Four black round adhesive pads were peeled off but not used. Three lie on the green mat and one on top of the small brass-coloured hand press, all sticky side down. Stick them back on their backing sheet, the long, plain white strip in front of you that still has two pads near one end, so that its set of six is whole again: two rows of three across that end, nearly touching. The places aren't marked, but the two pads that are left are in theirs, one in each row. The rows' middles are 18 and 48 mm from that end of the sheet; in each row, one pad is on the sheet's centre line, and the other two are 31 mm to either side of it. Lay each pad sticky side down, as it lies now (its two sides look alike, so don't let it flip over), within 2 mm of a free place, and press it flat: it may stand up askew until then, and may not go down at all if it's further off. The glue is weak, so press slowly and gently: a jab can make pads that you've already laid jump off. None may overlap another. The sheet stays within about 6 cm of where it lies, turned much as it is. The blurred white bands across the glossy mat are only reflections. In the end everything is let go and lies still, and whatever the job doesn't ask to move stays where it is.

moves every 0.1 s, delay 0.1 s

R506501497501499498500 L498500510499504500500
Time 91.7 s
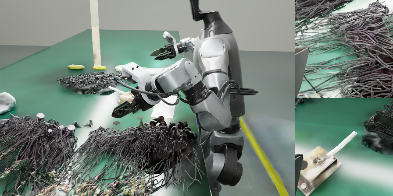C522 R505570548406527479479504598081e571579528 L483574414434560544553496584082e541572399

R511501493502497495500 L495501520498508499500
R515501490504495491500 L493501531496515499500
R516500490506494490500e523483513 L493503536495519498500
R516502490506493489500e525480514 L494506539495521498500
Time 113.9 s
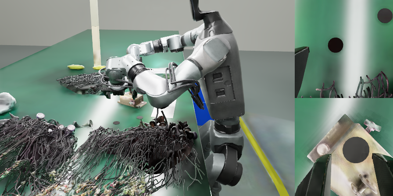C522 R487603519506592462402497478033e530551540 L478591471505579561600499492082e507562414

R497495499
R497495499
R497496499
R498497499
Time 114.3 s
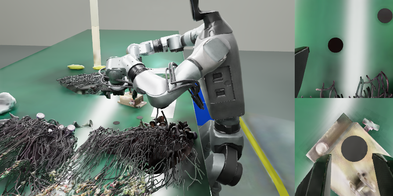C522 R487603519505592462402497478033e530551540 L478591471505579561600499492082e507562414

R499498499
hold
hold
hold
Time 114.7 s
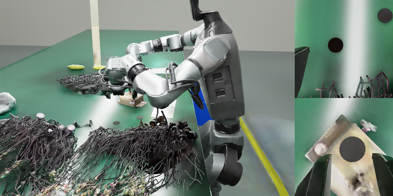C522 R487602519505592462402496478033e530551540 L478591471505579561600499492082e507562414

R500504499
R500507497
R501509497
R502510497
R502510499
R501510499
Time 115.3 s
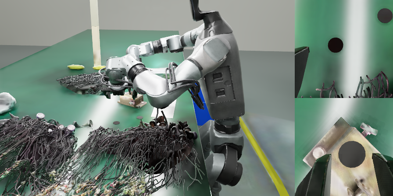C522 R487604517505592461402496478033e530552539 L478591471505579561600499492082e507562414

R501509500e497496499
R501507501e497495499
R503506500
R502506500
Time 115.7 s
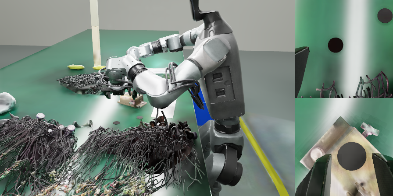C522 R487606517505592462403496478033e529551539 L478591471505579561600499492082e507562414

R501504500
R501503500
R501502500
R501503500
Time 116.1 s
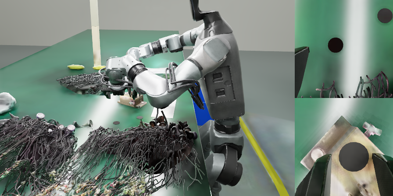C522 R487607518505592462402496478033e529551539 L478591471505579561600499492082e507562414

R501503500
R501502500
R501502500
R501502500
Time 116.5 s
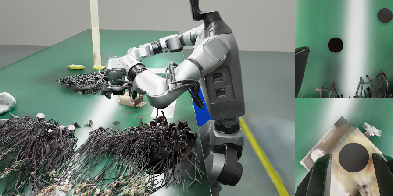C522 R487607517505592462403496478033e529551539 L478591471505579561600499492082e507562414

R501502500
R501502500
R501502500500500498500
R501502500501501497500
R501502500
R501502500
R502501500500500498485
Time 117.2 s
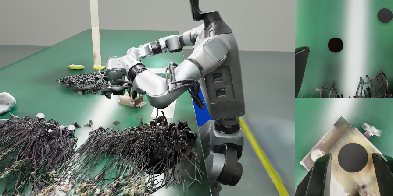C522 R486607517506592462402497478033e528551538 L478591471505579561600499492082e507562414

R502501500500500499485
R502502500500499499492
R502502500501499499494
R502501501501499499494
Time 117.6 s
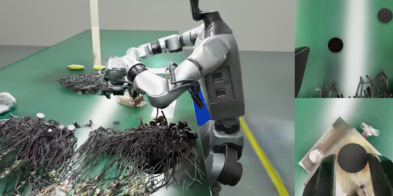C522 R486607517506592461402497479025e528551538 L478591471505579561600499492082e507562414

R502501500500499499494
R502501500500500499504
R502501500
R504497501500504499500
R505492502500509499500
R513487509500515499500
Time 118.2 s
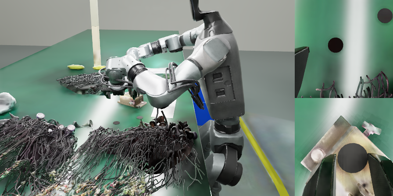C522 R488607518506592462401500484025e531550541 L478591471505579561600499492082e507562414

R517481515499519501500
R519481519498520502500
R519483518497520503500
R518488519497520503500
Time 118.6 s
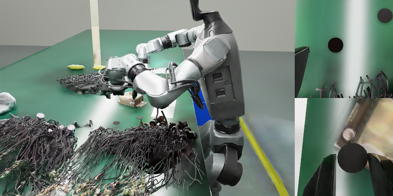C522 R497603527498593462400502509025e542545547 L478591471505579561600499492082e507562414

R518490521498521503500
R516492523498521504500
R517494525499521504500
R516497525498521504500
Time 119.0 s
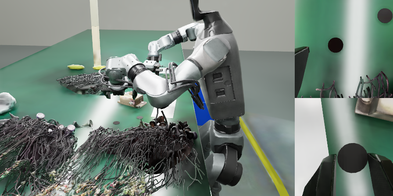C522 R506603537488593464407502536025e553539551 L478591471505579561600499492082e507562414

R515498525498520504500
R513501526499521504500
R512503529500521504500
R506501520500514503500
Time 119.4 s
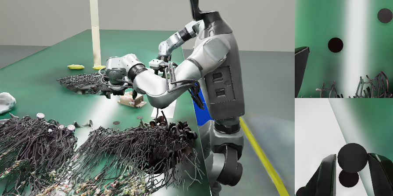C522 R514605545478592467419502559025e559534551 L478591471505579561600499492082e507562414

R506504519500513502500
R506506520500513502500
R509508523501514501500
R504503517501509502500
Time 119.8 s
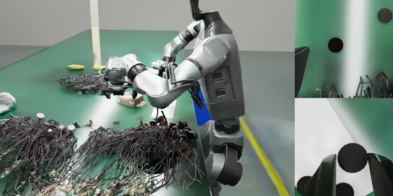C522 R516607550473591470428502569025e561534551 L478591471505579561600499492082e507562414

R502504513501507502500
R501506511501507501500
R501506511501507500500
R502505512501506500500
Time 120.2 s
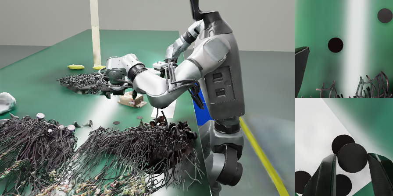C522 R517610554469591472435502576025e561535551 L478591471505579561600499492082e507562414

R503505512501506500500
R502504511501506501500
R501504510501505501500
R501504509501505501500
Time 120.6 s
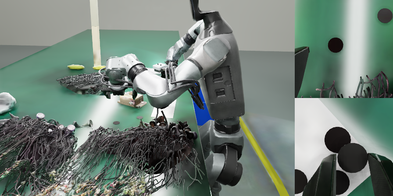C522 R518612556468591474440502580025e561537551 L478591471505579561600499492082e507562414

R501502508501503500500
R501499506
R501498505
R501498504
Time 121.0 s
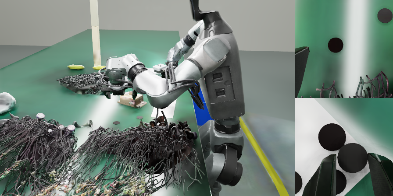C522 R518613557467591475442502582025e561538551 L478591471505579561600499492082e507562414

R500498504
R500498504
R500498504
R500498502
R500499502
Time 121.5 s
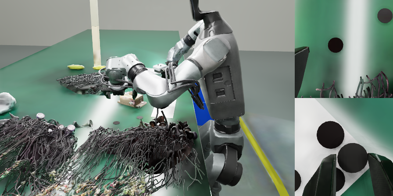C522 R518613558467591476442501582025e561538551 L478591471505579561600499492082e507562414

hold
hold
hold
hold
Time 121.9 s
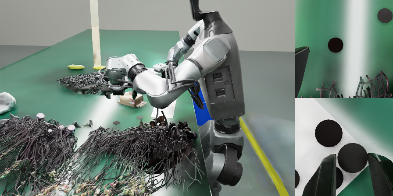C522 R518613558467591476443501582025e561538551 L478591471505579561600499492082e507562414

R500502500
R500505500
R500506500
R501505500
R501504501
R501504500
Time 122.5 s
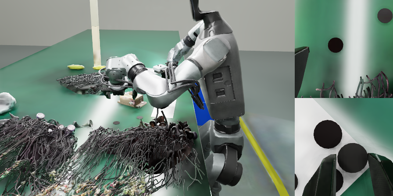C522 R518614558467591475443501582025e561539551 L478591471505579561600499492082e507562414

R501505500
R501504500
R501504500
R501504500
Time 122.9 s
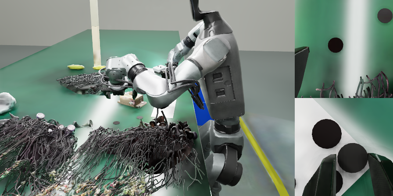C522 R518615558467591476443501582025e561540551 L478591471505579561600499492082e507562414

R500504499
R500503499
R501502499
R501502500
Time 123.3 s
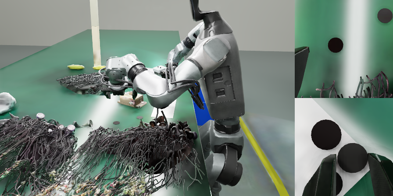C522 R518616558467591475443501582025e561540551 L478591471505579561600499492082e507562414

R501502500
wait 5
R500500501
hold
hold
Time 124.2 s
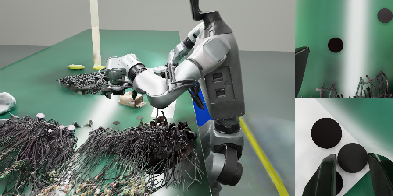C522 R518616558467591475443501582025e561541551 L478591471505579561600499492082e507562414

hold
hold
R501500501
R501500502
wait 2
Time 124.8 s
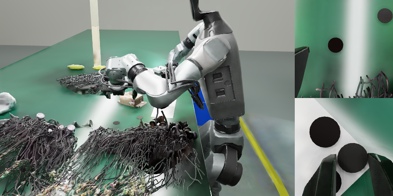C522 R518616559467591476443501582025e561541551 L478591471505579561600499492082e507562414

hold
hold
R500500499
R500500498
R500500498
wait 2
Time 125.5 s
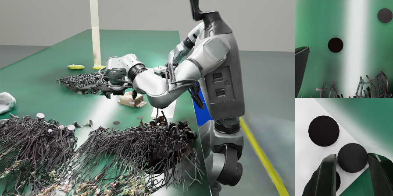C522 R518616559467591476443501582025e561541551 L478591471505579561600499492082e507562414

hold
R500500498
R500500498
hold
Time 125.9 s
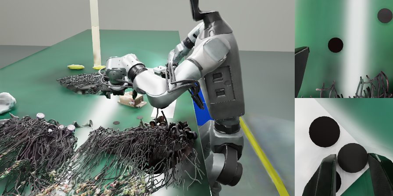C522 R518616559467591476443501582025e561541551 L478591471505579561600499492082e507562414

hold
hold
hold
R501500500500501500514
